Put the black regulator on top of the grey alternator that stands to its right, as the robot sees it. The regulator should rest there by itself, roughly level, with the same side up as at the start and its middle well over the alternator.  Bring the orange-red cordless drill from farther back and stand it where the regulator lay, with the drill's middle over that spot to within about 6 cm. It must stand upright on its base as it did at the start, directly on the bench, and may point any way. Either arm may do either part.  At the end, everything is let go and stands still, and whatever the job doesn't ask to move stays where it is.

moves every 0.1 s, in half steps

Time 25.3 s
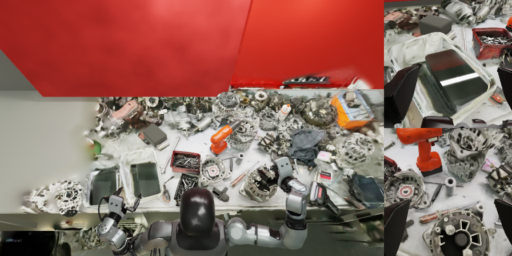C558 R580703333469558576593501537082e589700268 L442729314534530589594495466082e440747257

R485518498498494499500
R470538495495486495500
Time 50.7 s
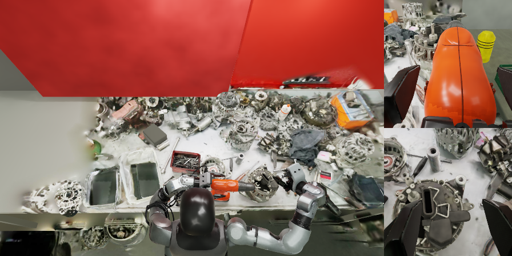C558 R598719331466564568590500545057e589703266 L542731318599510493493499400081e465752306

L486506502
L472500503
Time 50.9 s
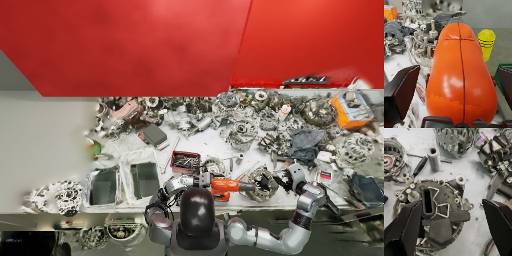C558 R598719331466564568590500545057e589703266 L542732318599511493493498400081e465752306

L450494505
L436488502
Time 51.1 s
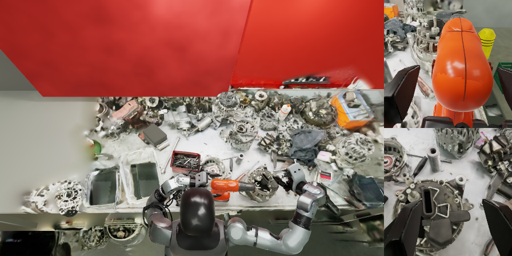C558 R598719331466564568590500545057e589703266 L536732319599512493494497400081e460752304

L426486502
L426480502503502495500
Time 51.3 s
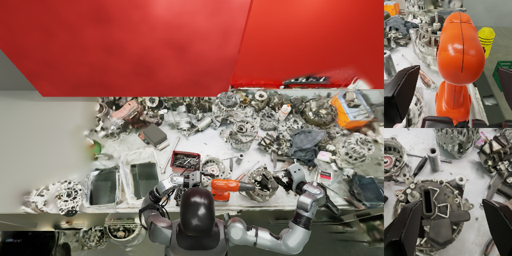C558 R598719331466564568590500545057e589703266 L529732320599513493494496400081e455751302

L435480502505502495500
L447482501503502495500
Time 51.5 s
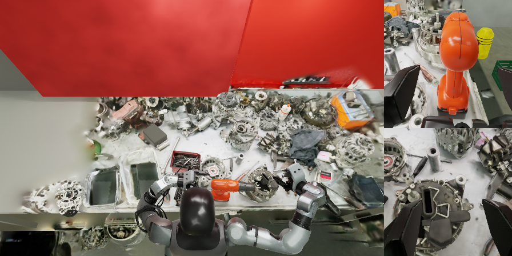C558 R598719331466564568590500545057e589703266 L524731320599512493493497400081e451750300

L469486502
L486490502
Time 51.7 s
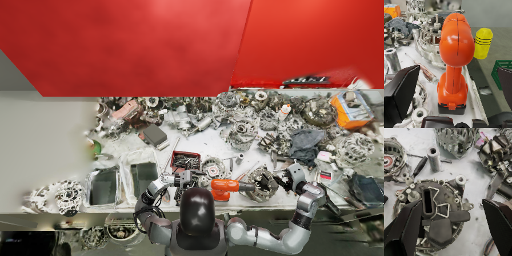C558 R598719331466564568590500545057e589703266 L521730320599511492492497400081e450750299

L494494501
L497496503
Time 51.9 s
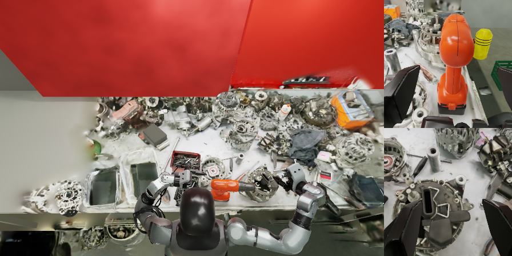C558 R598719331466564568590500545057e589703266 L521730320599511492492497400081e450750299

L499496502
L499496502
L498496500
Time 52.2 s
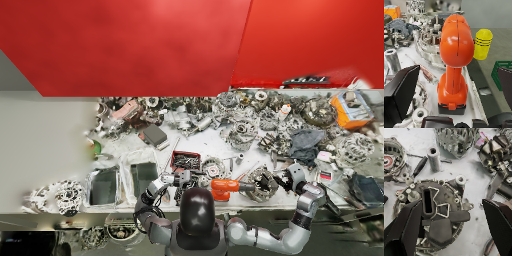C558 R598719331466564568590500545057e589703266 L521730320599511492492497400081e450750299

hold
hold
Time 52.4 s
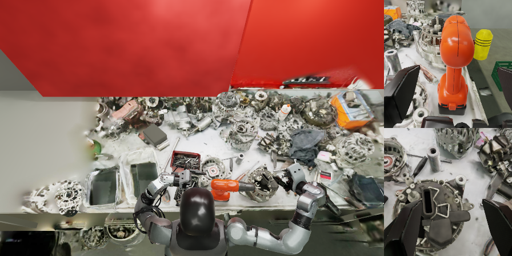C558 R598719331466564568590500545057e589703266 L521730320599511492492497400081e450750299

hold
hold
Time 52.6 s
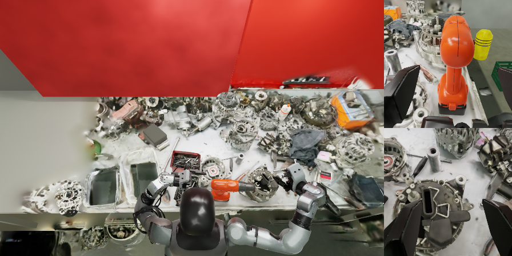C558 R598719331466564568590500545057e589703266 L521730320599510492492497400081e450750299

hold
hold
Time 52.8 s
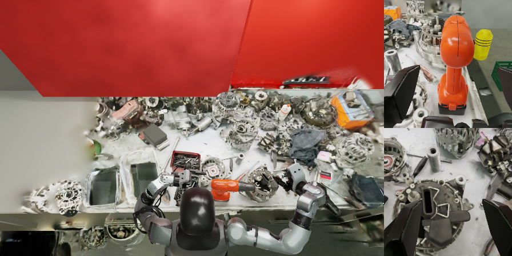C558 R598719331466564568590500545057e589703266 L521730320599510492492497400081e450750299

hold
hold
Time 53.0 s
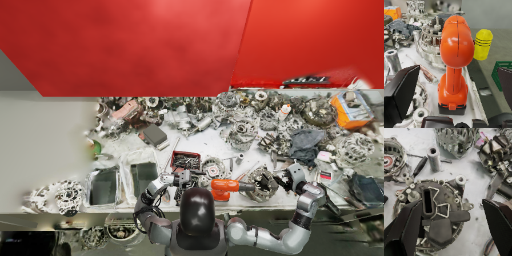C558 R598719331466564568590500545057e589703266 L521730320599510492492497400081e450750299

hold
hold
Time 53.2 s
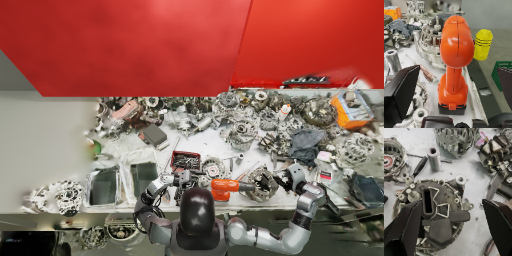C558 R598719331466564568590500545057e589703266 L521730320599510492492497400081e450750299

hold
hold
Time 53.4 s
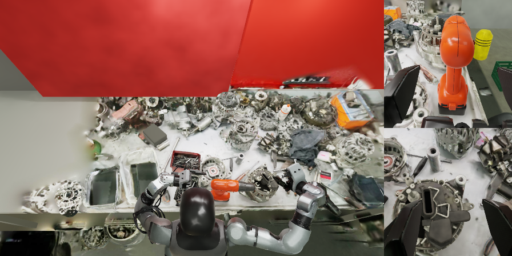C558 R598719331466564568590500545057e589703266 L521730320599510492492497400081e450750299

hold
hold
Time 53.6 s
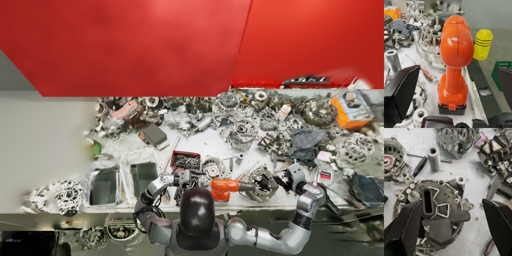C558 R598719331466564568590500545057e589703266 L521730320599510492492497400081e450749299

done
